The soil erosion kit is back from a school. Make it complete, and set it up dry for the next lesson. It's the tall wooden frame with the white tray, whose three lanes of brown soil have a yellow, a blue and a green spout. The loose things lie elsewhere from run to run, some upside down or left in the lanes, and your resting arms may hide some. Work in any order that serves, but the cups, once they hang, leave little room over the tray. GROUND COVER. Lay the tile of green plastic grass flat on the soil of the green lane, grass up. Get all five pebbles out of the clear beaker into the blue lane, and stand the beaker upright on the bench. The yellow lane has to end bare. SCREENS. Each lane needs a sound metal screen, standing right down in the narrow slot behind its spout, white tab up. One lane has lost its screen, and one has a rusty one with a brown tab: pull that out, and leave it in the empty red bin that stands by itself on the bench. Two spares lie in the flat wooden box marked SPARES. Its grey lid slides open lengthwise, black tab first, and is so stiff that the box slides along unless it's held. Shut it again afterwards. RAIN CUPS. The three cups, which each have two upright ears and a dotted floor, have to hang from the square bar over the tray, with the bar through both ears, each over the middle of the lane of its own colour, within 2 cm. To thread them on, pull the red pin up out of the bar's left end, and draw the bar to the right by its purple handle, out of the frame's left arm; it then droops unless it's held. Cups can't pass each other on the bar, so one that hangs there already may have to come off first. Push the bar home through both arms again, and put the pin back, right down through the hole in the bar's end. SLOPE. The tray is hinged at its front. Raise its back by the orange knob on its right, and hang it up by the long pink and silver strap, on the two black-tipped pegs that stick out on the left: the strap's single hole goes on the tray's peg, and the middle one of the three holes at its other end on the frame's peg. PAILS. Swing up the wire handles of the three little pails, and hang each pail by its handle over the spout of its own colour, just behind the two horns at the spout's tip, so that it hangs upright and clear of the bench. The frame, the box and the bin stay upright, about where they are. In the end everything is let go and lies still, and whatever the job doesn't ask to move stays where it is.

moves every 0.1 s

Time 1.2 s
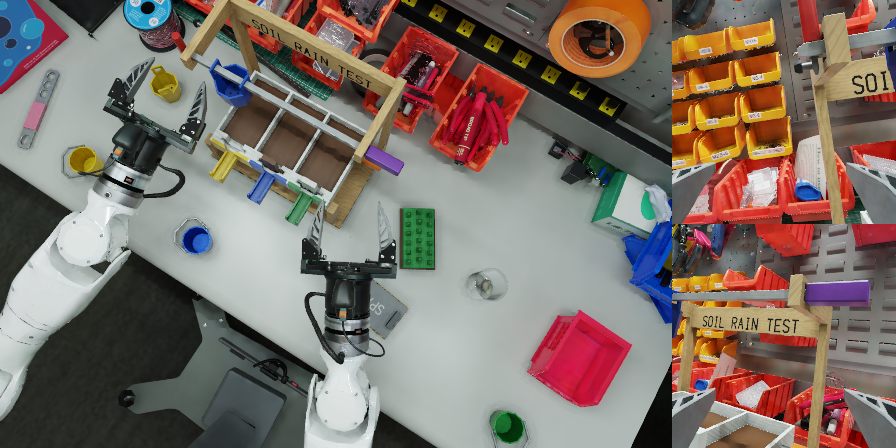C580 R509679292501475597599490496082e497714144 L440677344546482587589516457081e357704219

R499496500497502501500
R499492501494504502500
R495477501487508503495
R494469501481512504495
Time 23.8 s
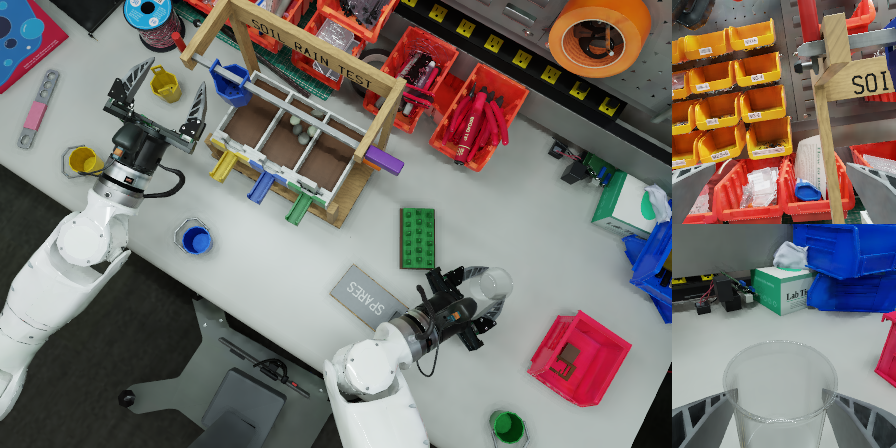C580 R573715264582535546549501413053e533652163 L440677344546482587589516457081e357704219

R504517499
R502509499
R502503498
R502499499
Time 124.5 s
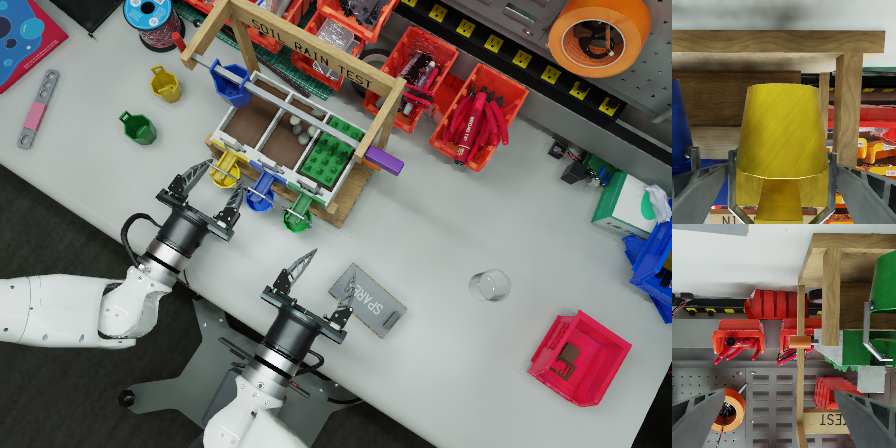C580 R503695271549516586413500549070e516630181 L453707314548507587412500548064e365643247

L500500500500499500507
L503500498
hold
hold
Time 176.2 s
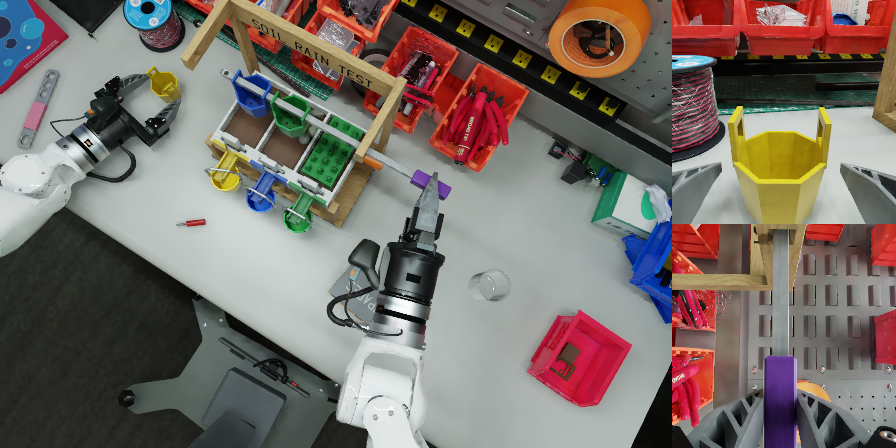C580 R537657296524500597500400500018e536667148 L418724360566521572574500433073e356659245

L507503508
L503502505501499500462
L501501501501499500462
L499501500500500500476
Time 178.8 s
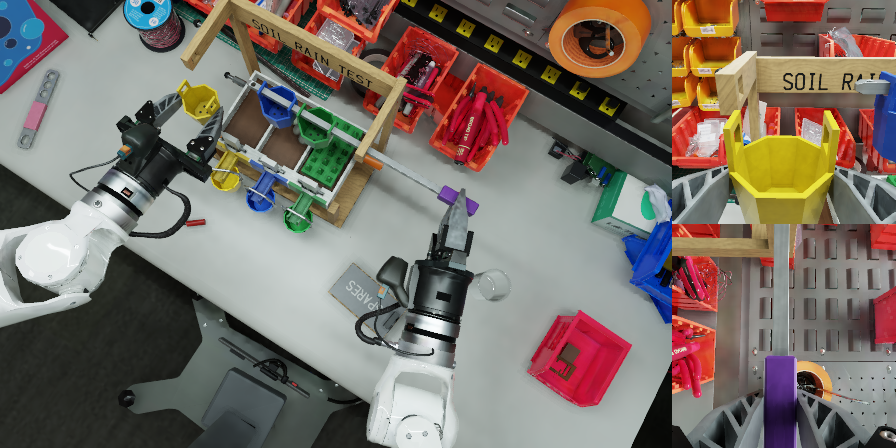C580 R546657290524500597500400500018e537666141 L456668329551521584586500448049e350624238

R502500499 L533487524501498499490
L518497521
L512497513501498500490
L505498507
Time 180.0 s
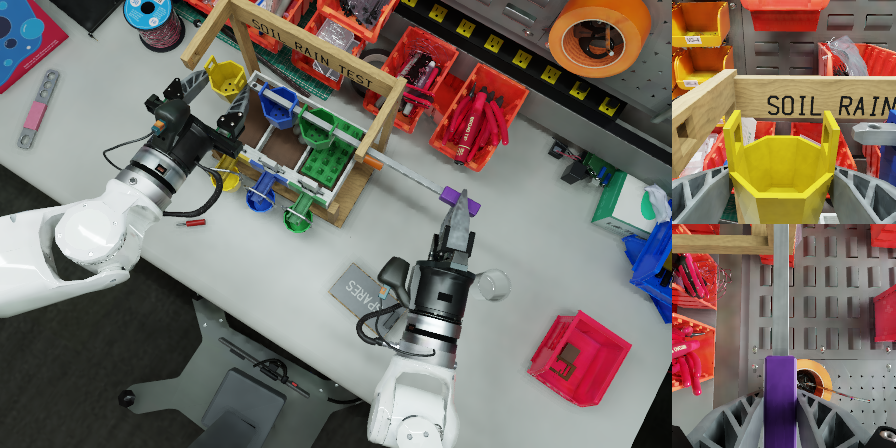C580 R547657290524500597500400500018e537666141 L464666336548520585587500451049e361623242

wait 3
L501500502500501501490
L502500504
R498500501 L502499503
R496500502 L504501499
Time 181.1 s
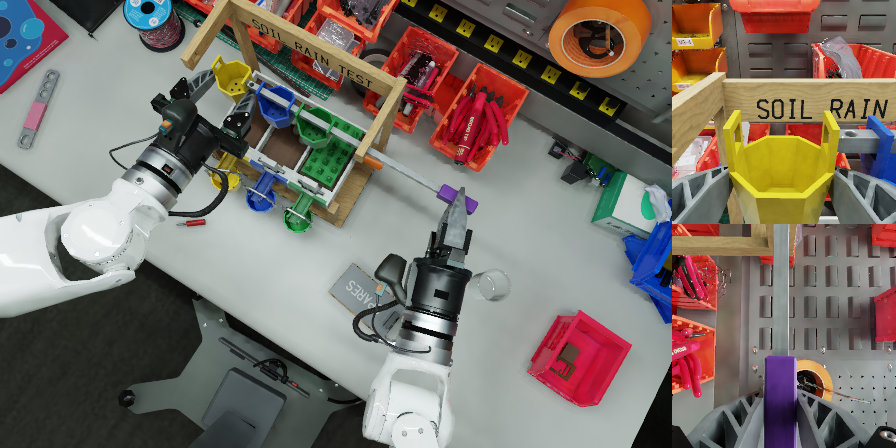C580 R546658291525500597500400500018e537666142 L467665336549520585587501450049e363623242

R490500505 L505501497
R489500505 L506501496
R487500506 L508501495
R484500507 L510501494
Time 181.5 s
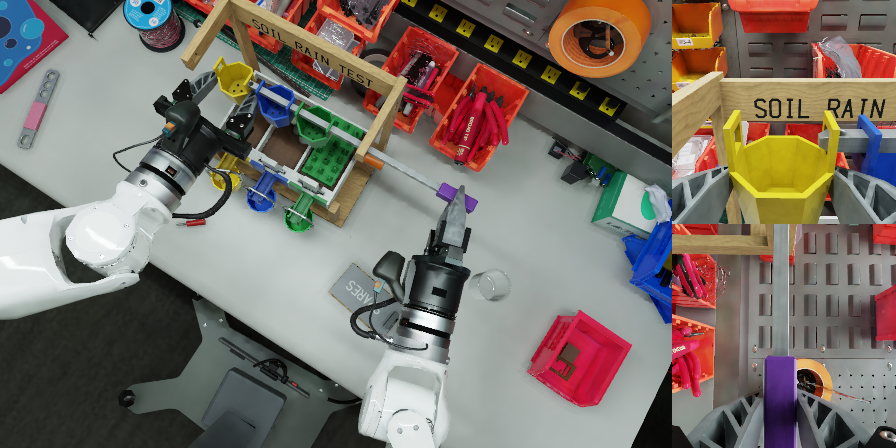C580 R546657291527500596500400500018e537666143 L467666335548521585587501451049e364623242

R483500507 L510501494
R487500506 L506502496
R487500506 L506502496
R489500505 L506501497
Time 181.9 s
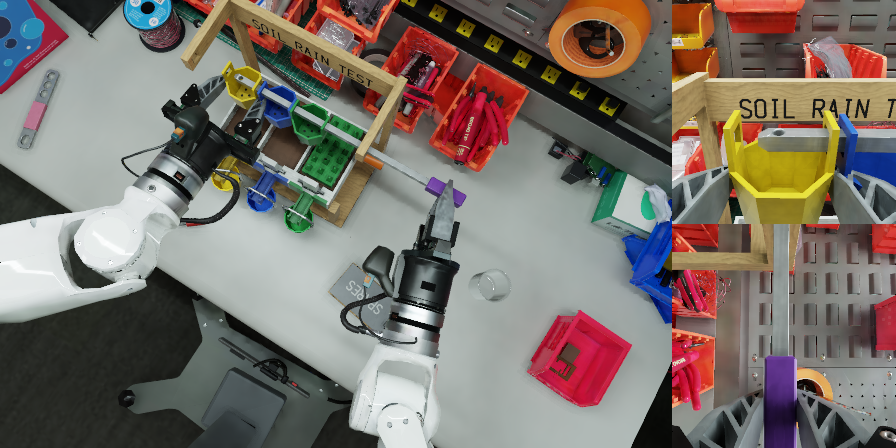C580 R542658293525500597500400500018e536667145 L471665333549520585587501450049e366622242

R489500505 L506501497
R488500505 L505501497
R489500505 L505501497
R489500505 L505501497
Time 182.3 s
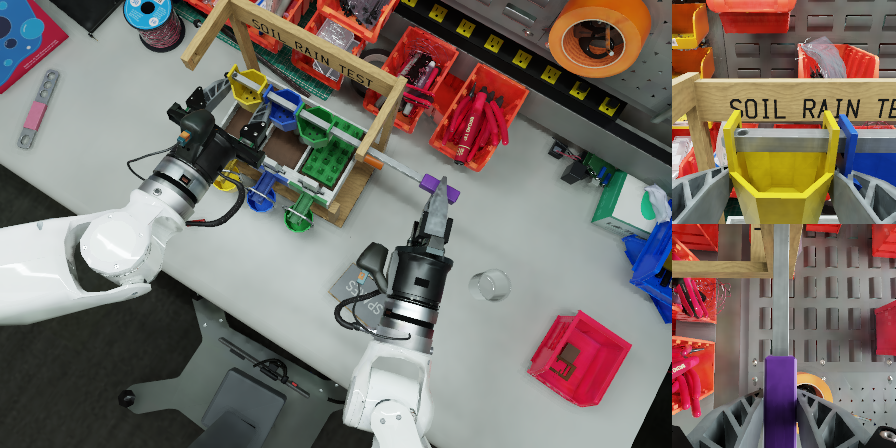C580 R540658294525500597500400500018e536667147 L473665332549520585587501450049e368622243

R488499506 L504502497
R489499505 L503501499
R490500504 L502502499
R492500503 L501501500
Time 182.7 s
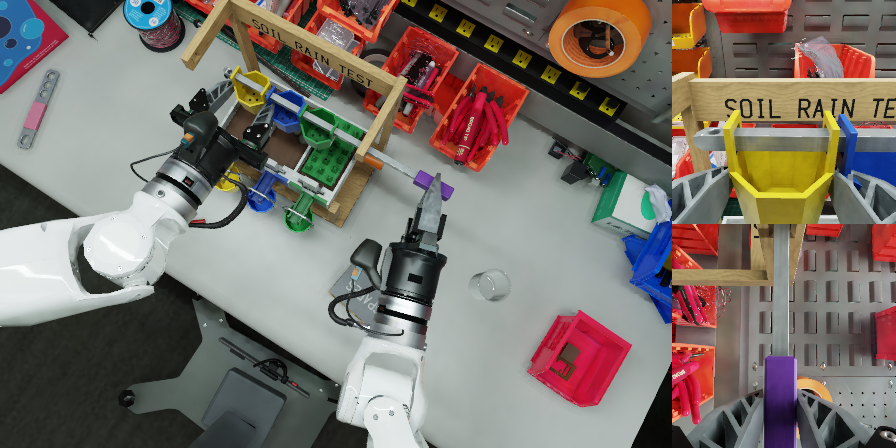C580 R538658295525500597500400500018e536667148 L474665332549520585587501450049e369622243

R493500503
R494500502
R495499502
R495499502
R495500502
R495500501
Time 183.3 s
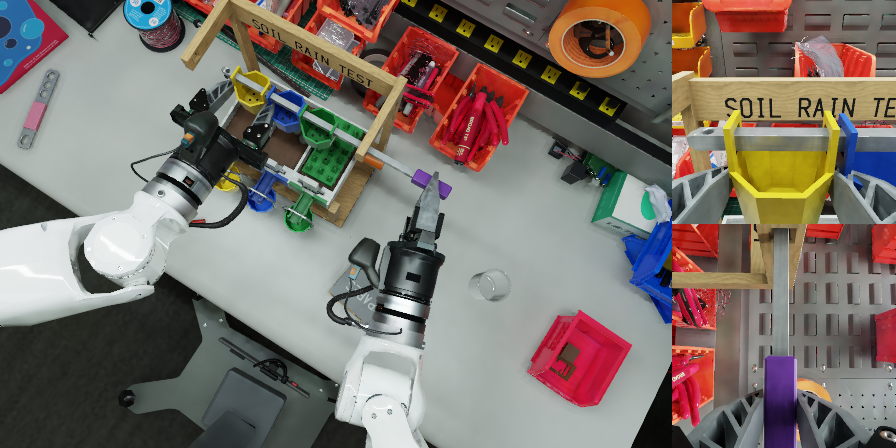C580 R537657296525500597500400500018e536667149 L474666332549521585587501450049e369622243

R496500501
R497500501
R497500501
hold
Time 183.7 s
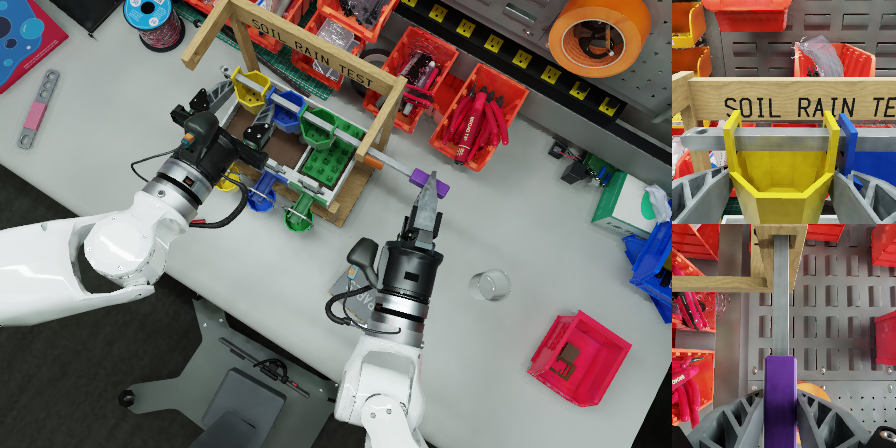C580 R537657296524500597500400500018e535667149 L474666332549521585587501450049e369622243

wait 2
R498500501 L499500498
R496500502 L498501497500498500490
R496500502 L496500499
R496500502 L497499500
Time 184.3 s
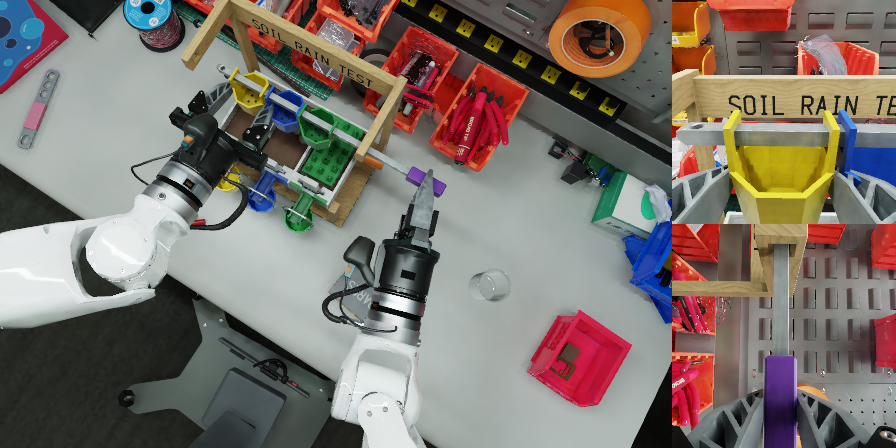C580 R536657297524500597500400500018e535667150 L473666332547521586588501452049e369622243

R494500503 L497500500
R493500504 L498500501
R493500504
R493500503
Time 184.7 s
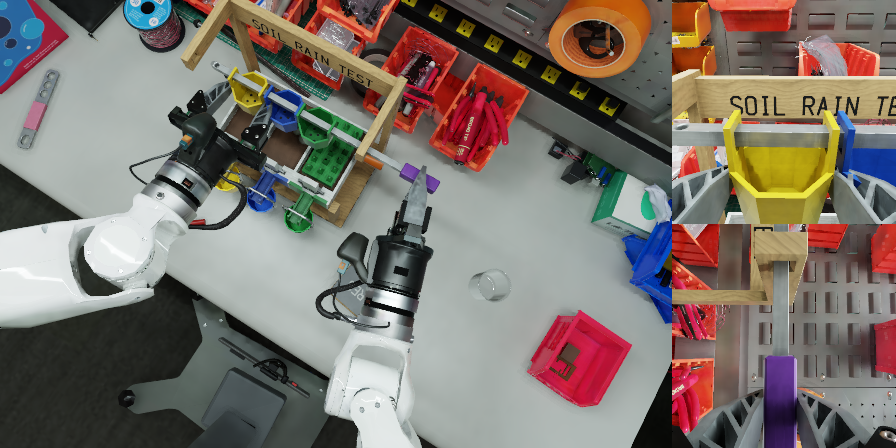C580 R533657298524500597500400500018e535668152 L473666332547521586587501452049e368622243

R493500503
R493500504
R492500504
R493500504
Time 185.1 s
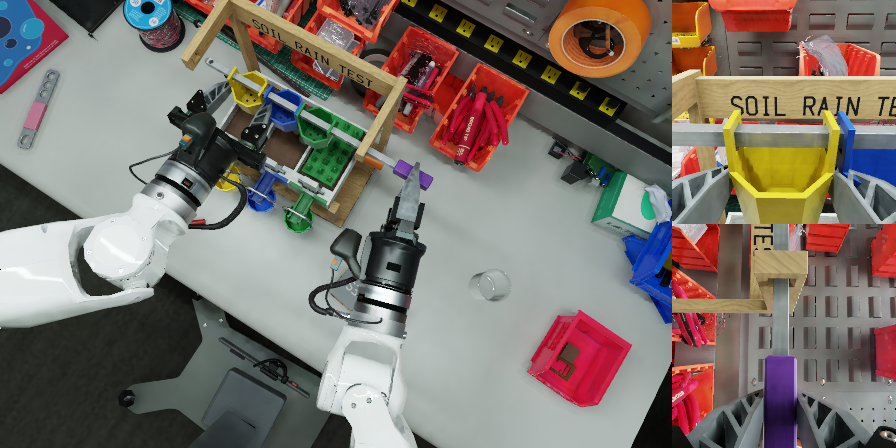C580 R531657299524500597500400500018e534668153 L472666332547521586587501452049e368622243

R494500503
R493500503
R492500504
R492500504
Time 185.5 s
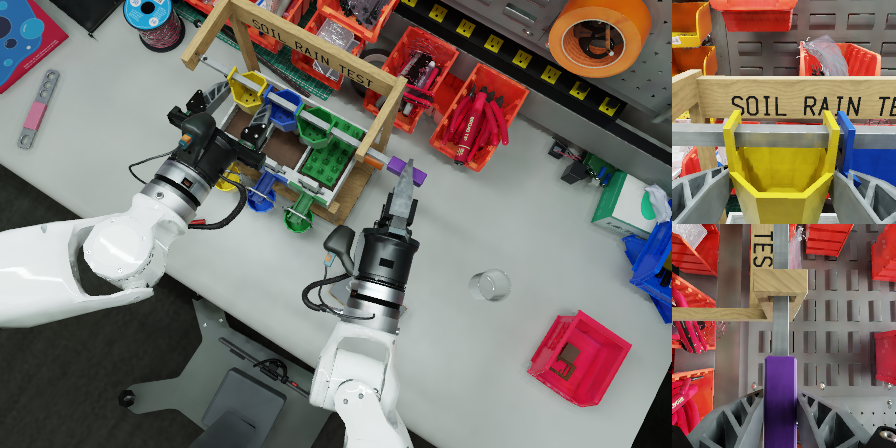C580 R529657300525500597500400500018e533668155 L472666332547521586588501452049e368622243

R493500504
R493500504
R493500504
R492500504
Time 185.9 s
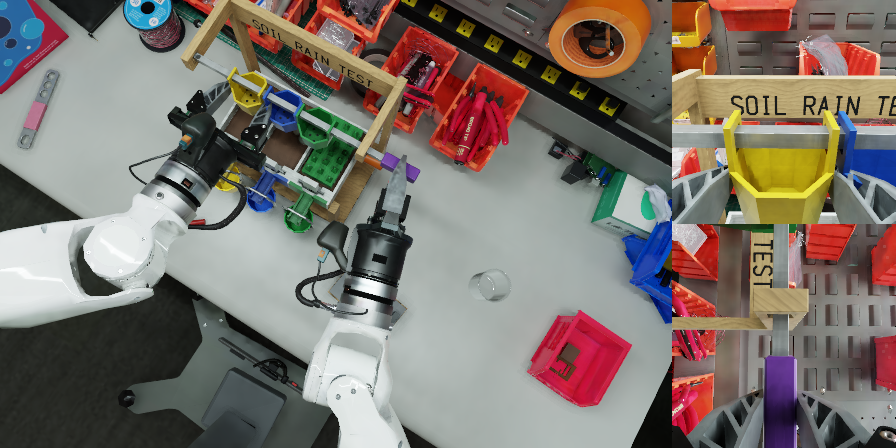C580 R527657301525500597500400500018e533668157 L472666332547521586587501452049e368622243

R492500504
R492500503
R492500503
R491500504
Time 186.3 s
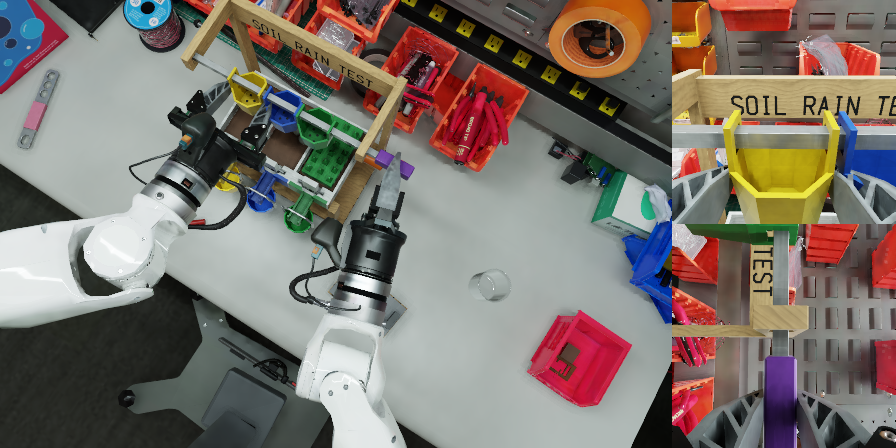C580 R525657303525500597500400500018e532668159 L472666332547521586587501452049e368622243

R491500504
R492500504
R493500503
R494500503
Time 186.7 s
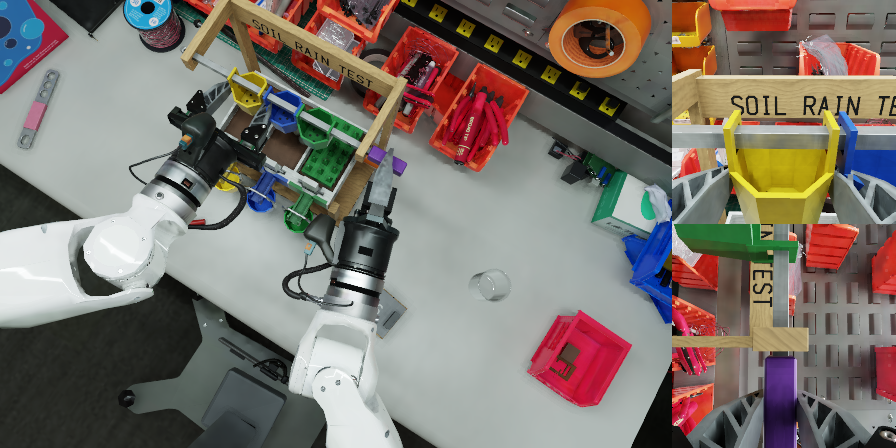C580 R522657304525500597500400500018e531668160 L472666332547521586587501452049e368622243

R494500503
R495500502
R497500501
R497500501
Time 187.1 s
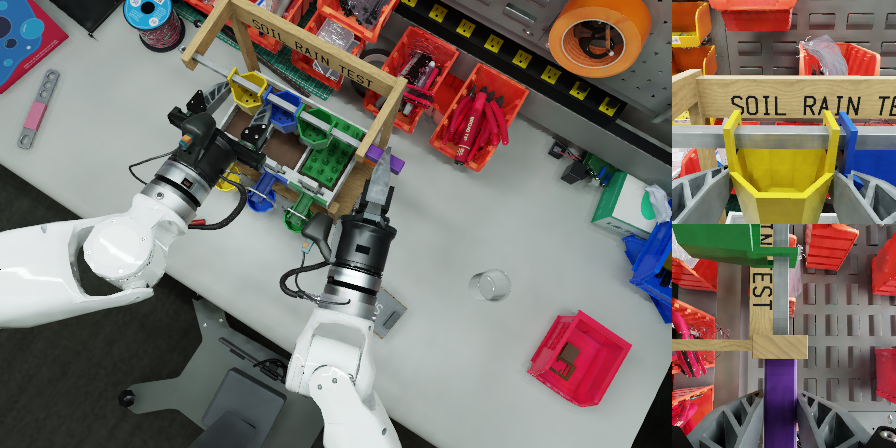C580 R522657304525500597500400500018e531668161 L472666332547521586587501452049e368622243

R497500501
R497500501
R497500501
R497500501
R497500501
R497500501500499500528 L493500503
R498500500500499500528 L486500507
R498500492500500500522 L484501509
R500500484500501500505 L486501507
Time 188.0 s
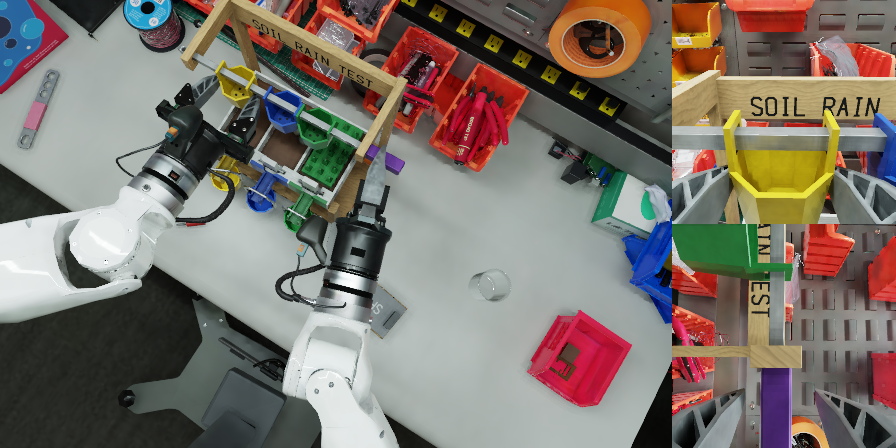C580 R519657303523499597500400499044e532668159 L467666334547520586587501452049e365622242

R496502472 L492501504500500500514
R494502464 L497502501500500500511
R495502472 L497501492500500500507
R499501482 L492499484
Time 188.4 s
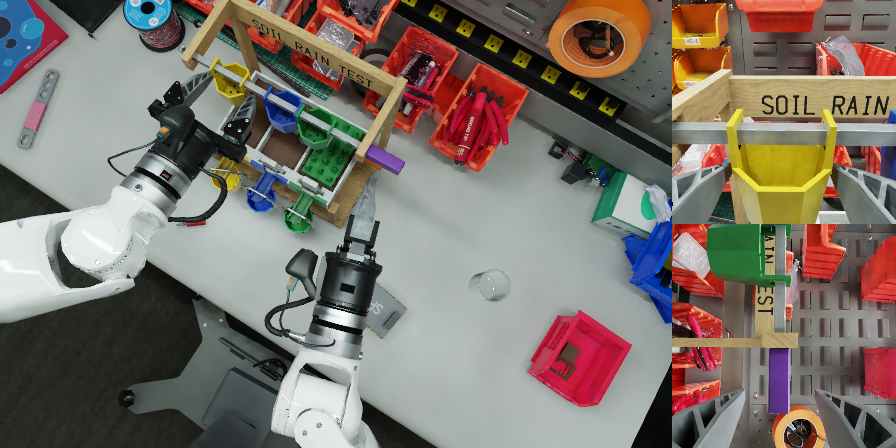C580 R516657292523499597499400500044e534668152 L465666333547520586588501452059e361622241

R502501491 L483500468498502502500
R504500496 L476502455496504505500
R504500498 L478517460490509513494
R505500499 L483529470486514519494
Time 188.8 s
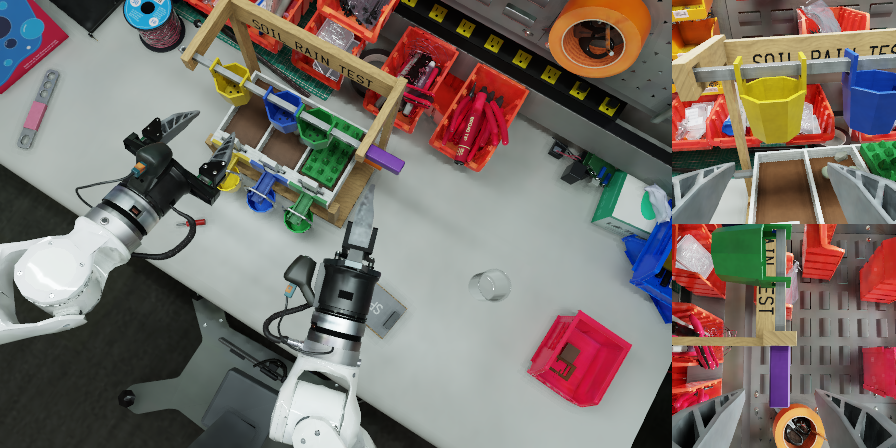C580 R516657290523499597499400500044e535668151 L457672318551537577581508442056e349620235

R504500499 L481531479486514520491
R505500499 L480532480486513521494
R504500499 L481532480486513521492
R502500500e498506500 L482532480486513521494
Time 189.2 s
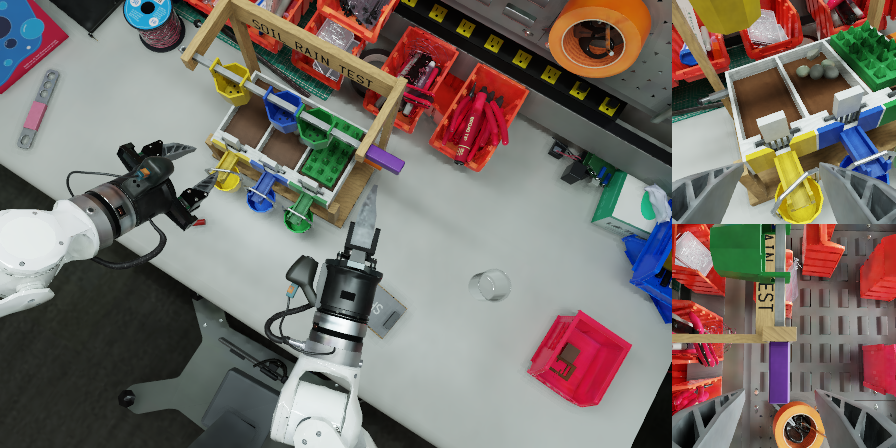C580 R517657290524500597499400500044e535668150 L449687308549568554563516424045e346617232

Re498507501 L482533481486513522492
L482533481486514522494
L484534482485514521493
L485536484485513522500
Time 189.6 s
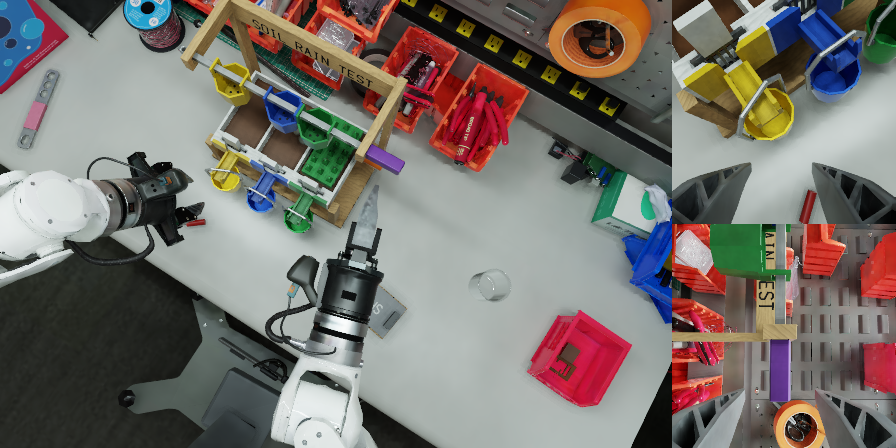C580 R517657290524500597500400500044e534670150 L442701299532591527540513409036e357613234

L487536487486513522500e559484507
L489535488486513521500e568488506
L487529495489511519500
L492525498491508516500
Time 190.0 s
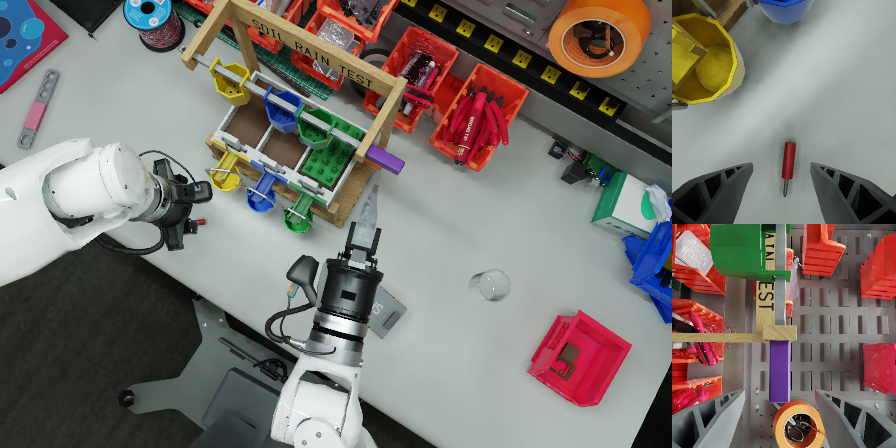C580 R517657290524500597500400500044e534670150 L438713293508600504520503402035e380610237

L496518499494505511500
L499512499497504506500e530503498
Re498506500 L499506500499502503500e517499497
Re498506500 L497502502
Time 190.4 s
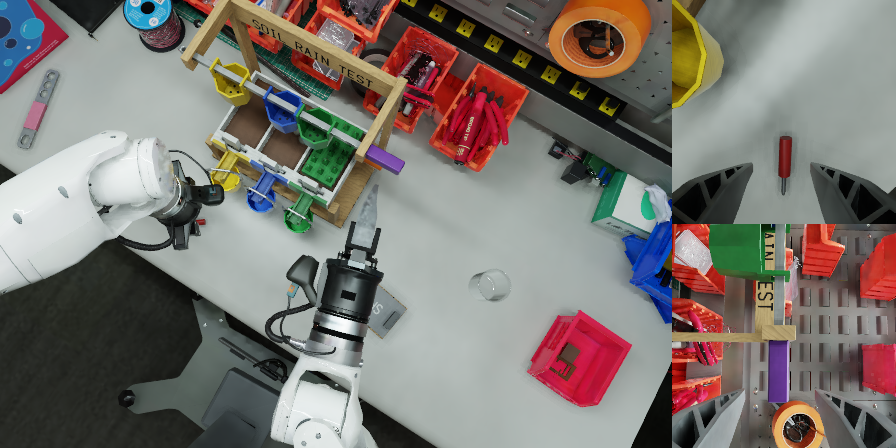C580 R517657290524500597499400500044e534671150 L437717293500600500515500401035e390612237

hold
hold
hold
hold
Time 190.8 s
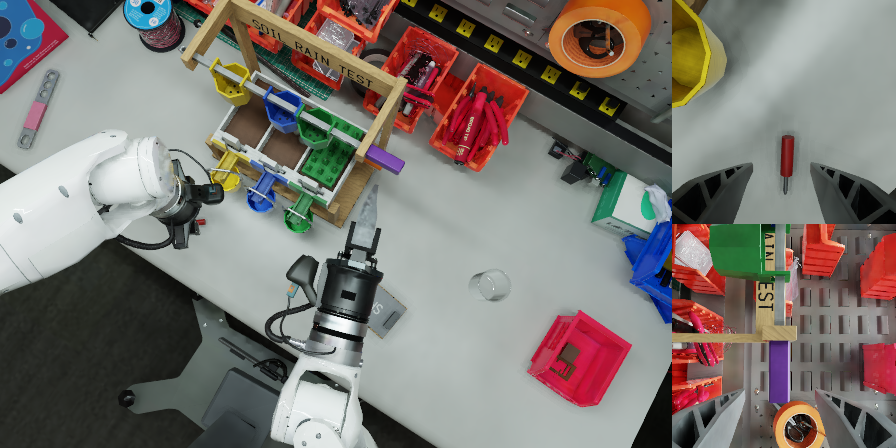C580 R517657290524500597500400500044e534671150 L437717293500600500515500401035e390612237

hold
hold
hold
hold
L500507498500501500500
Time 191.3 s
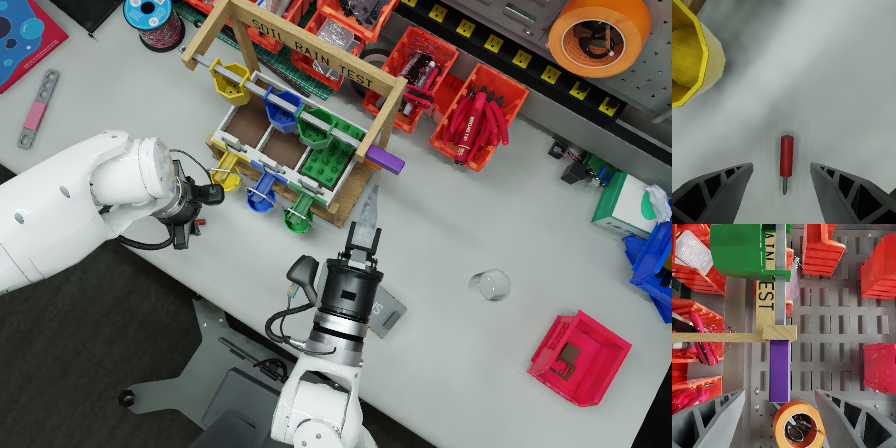C580 R517657290524500597500400500044e534671150 L437718293500600500515500401035e391612238

L500514497500502500500
L500524495499503500500
L500531496
L500526497
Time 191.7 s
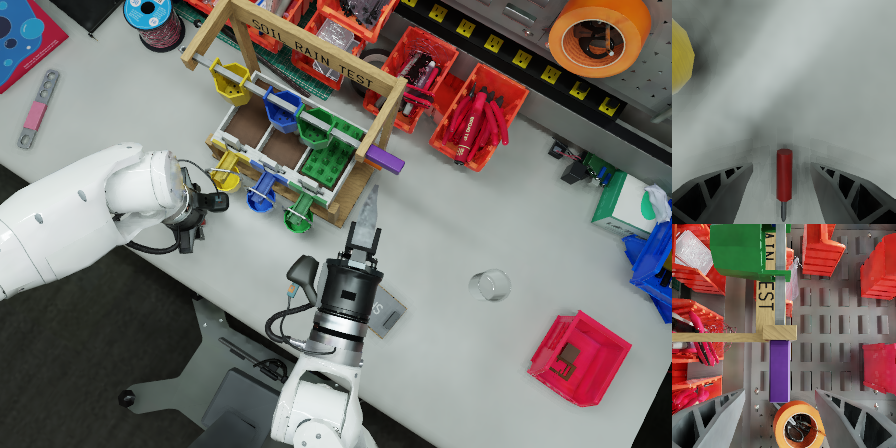C580 R517657290524500597500400500044e534671150 L437727292499600500512500401035e391616239

L500517497e506504501
L501507500500500499465e506499498
L498502501501501500465
L498500501500500500480
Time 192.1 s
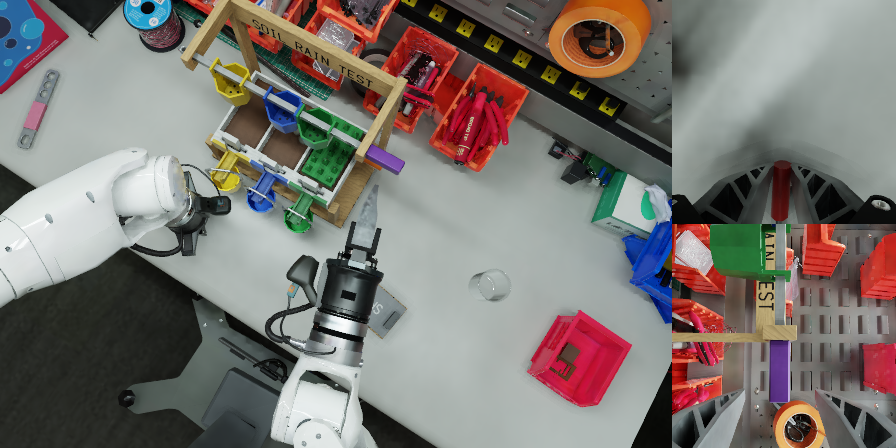C580 R517657290524500597500400500044e534671150 L437730292500600500512500401010e393616240

L499500500500500500491
L499500501500500500491
L500500500500500500491
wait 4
L500492500
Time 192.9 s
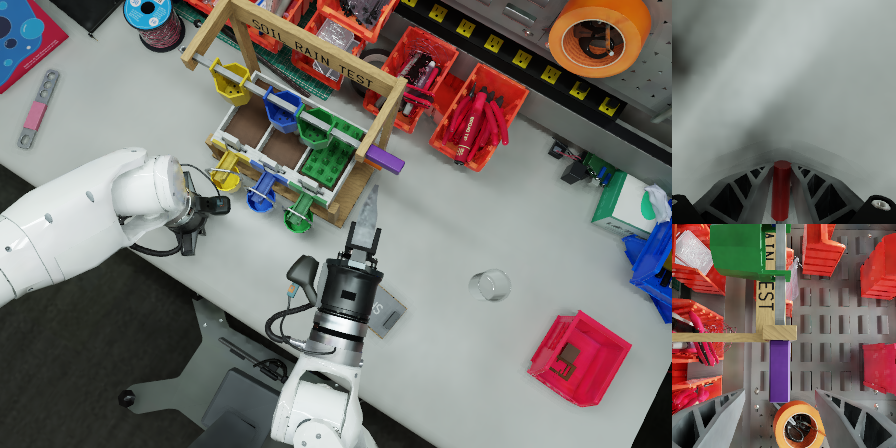C580 R517657290524500597500400500044e534671150 L437730292500600500512500401010e393616240

L500485500
L502467510502499492491
L504454519504499484491
L504442528505497476491
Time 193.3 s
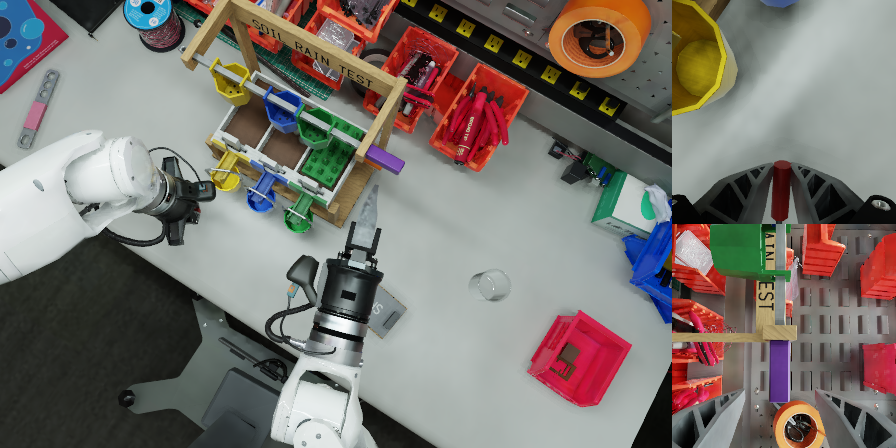C580 R517657290524500597500400500044e534671150 L438716297516599503513501401010e383611237

L505439529505497472491
L504437529506497472491
L504437528506497473491
L504436528505498473491
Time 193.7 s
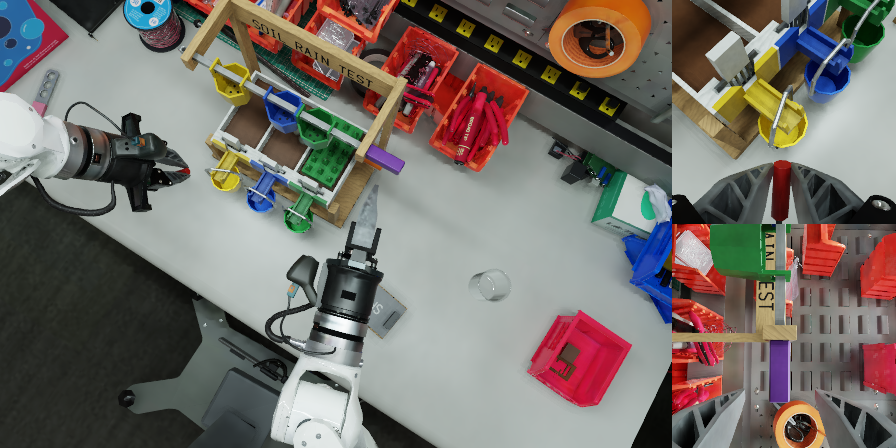C580 R517657290524500597500400500044e534671150 L440691309553584512517503402010e362609234

L503436529505497472491
L503437532506497472491
L504438532506497472491
L505443533506497471491
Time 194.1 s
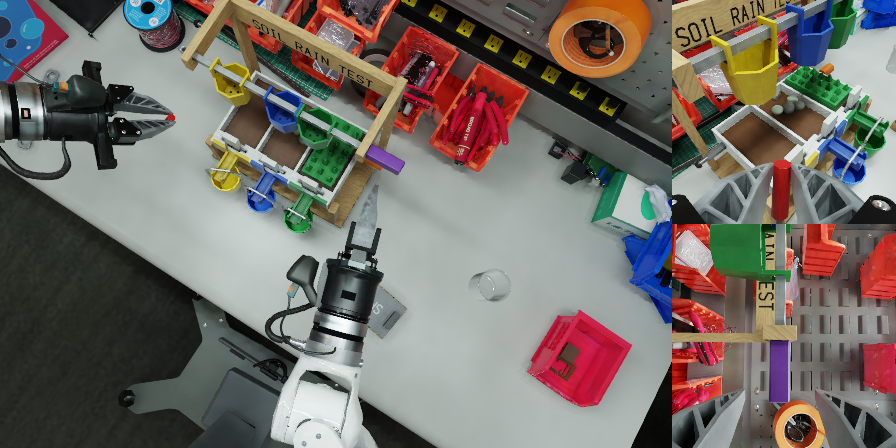C580 R517657290524500597500400500044e534671150 L443664321582554520522503403010e351616234

L506449534506497471491
L508459535505497473491
L510466535505497474491
L510479530504498479491
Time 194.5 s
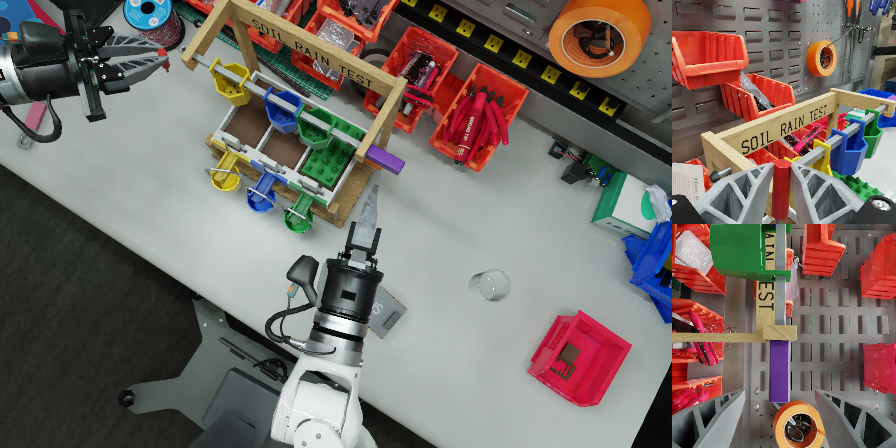C580 R517657290524500597500400500044e534671150 L446646336595516527527501404010e352626239

L511488525503499483491
L509493517502499489491
L506499511501499494491
L503498504501500496491
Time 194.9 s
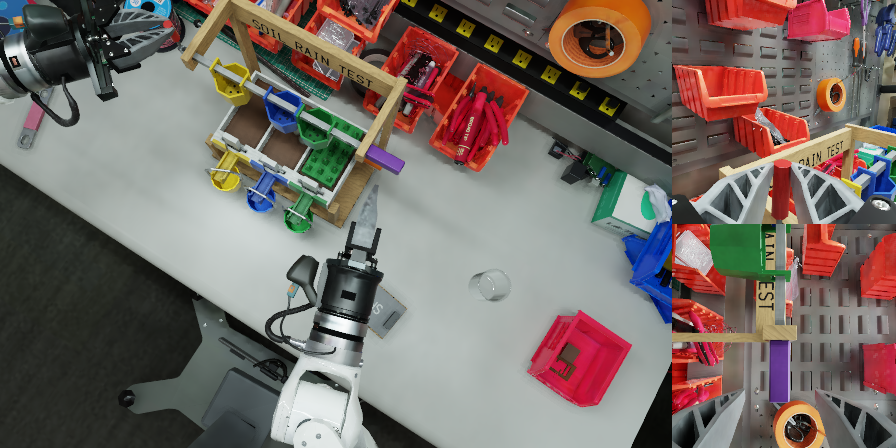C580 R517657290524500597500400500044e534671150 L449643342596501529529500404010e358632244

L502500500
hold
L501498500
hold
hold
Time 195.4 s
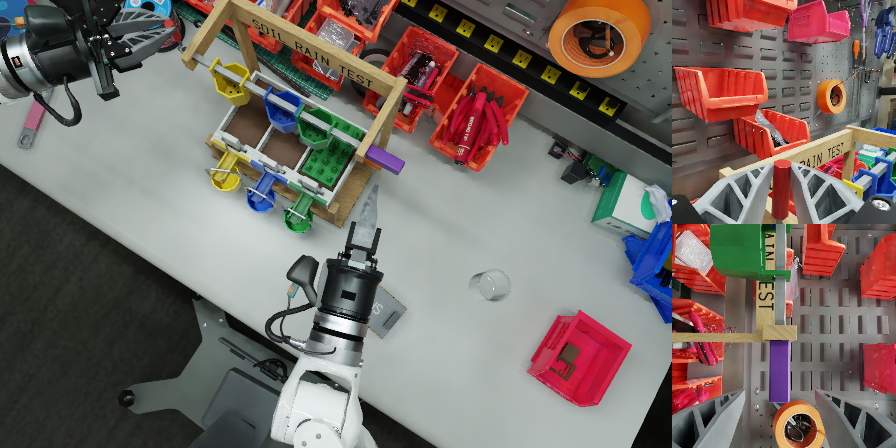C580 R517657290524500597500400500044e534671150 L449643342596500529529500404010e359633244

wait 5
L499502500
L499504500499501500491
L499506500
L499507501
L500507500
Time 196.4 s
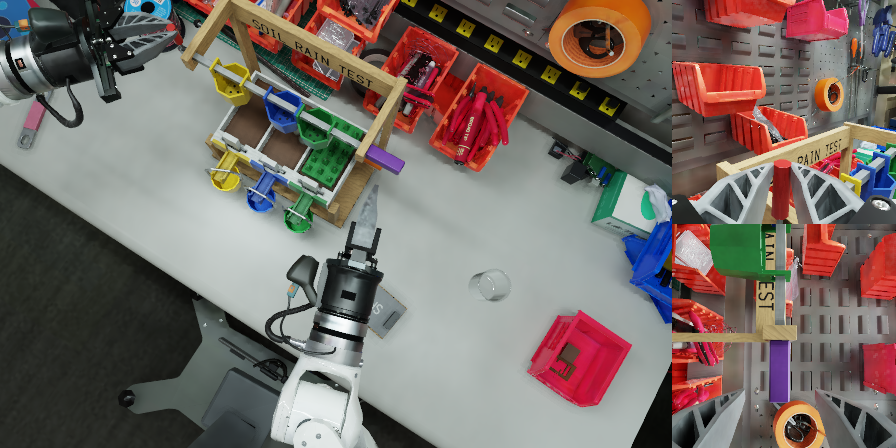C580 R517657290524500597500400500044e534671150 L449645342596500528528499404010e359634244

L499507500
L499506500
L499507501
L499508501
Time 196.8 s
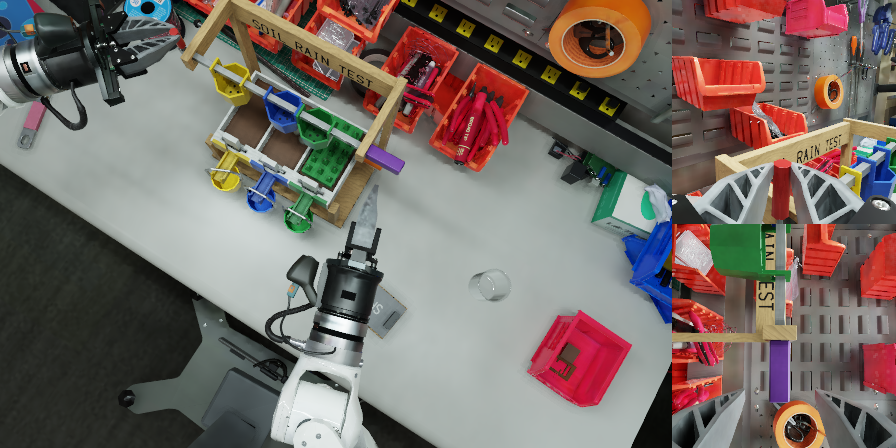C580 R517657290524500597500400500044e534671150 L449648342596500527527499404010e359635245

L499507501
L499506501
L499507500
L499505500
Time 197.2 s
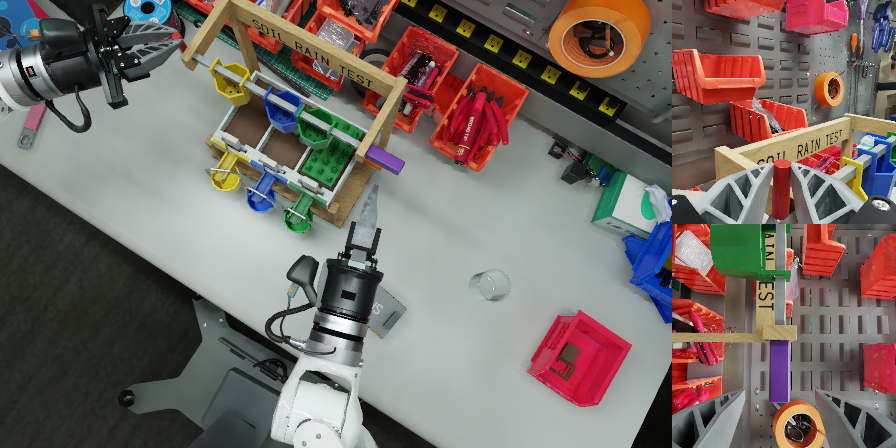C580 R517657290524500597500400500044e534671150 L449650342596500527527499404010e359636245

L499503501
L499503501
L499503501
L499503500
L499503500
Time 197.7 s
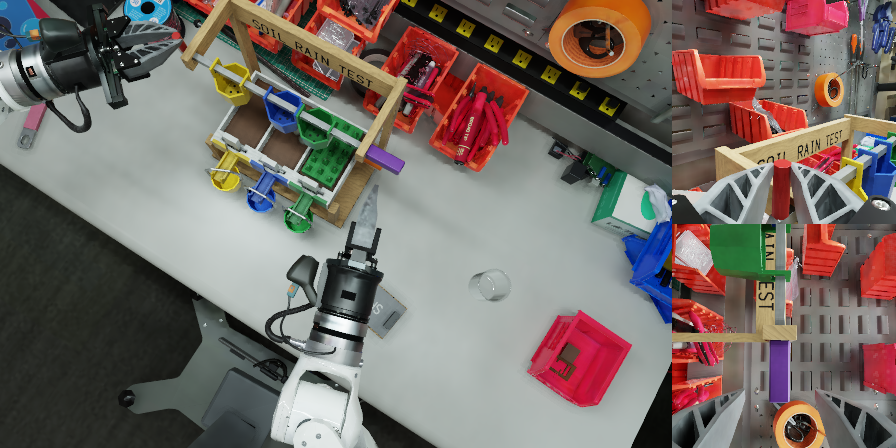C580 R517657290524500597500400500044e534671150 L449650342596499527527499404010e359636245

L499503500
L499503500
L499502500
L499502500
L499502500
L499502500
L499502500499500501517
L499502500499500501517
L500500500500500500512
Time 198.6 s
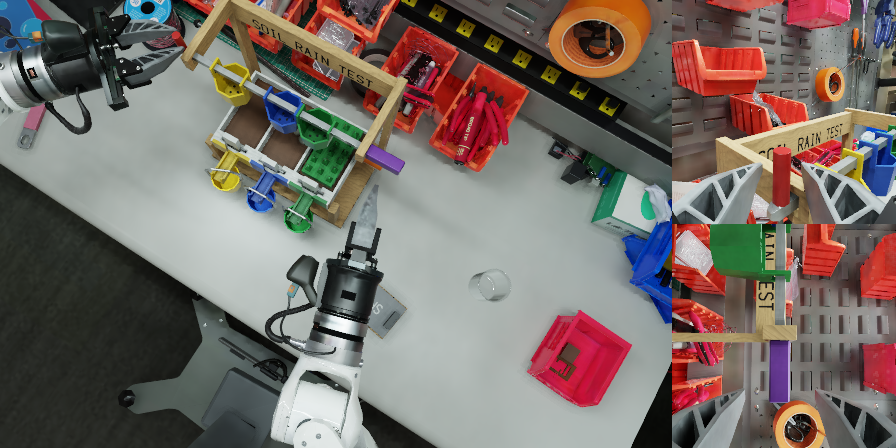C580 R517657290524500597500400500044e534671150 L449652342596502528528499404024e359636245

L501495500
L501496500
L501497500
L500498500
